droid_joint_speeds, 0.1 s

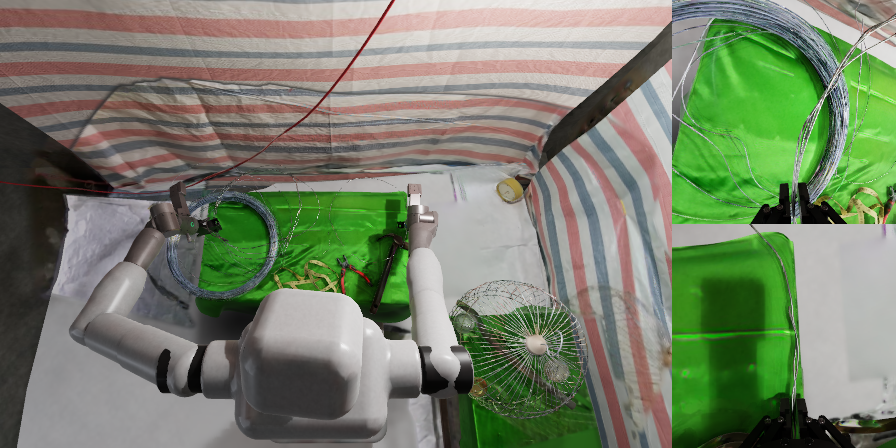R joints 33 10 -5 -29 8 48 2, 486 -310 16, 21 -2 -98, -11 -99 0, 6. L joints -33 60 55 -75 -122 47 27, 431 363 169, 23 -30 -93, 35 -86 36, 8. Camera 24 -44 1420, 32 0 -95, 0 -100 0

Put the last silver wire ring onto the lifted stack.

[-0.01, 0.00, 0.00, -0.02, 0.00, 0.00, 0.00, 1.00, 0.00, 0.00, 0.00, 0.00, 0.00, 0.00, 0.00, 1.00]
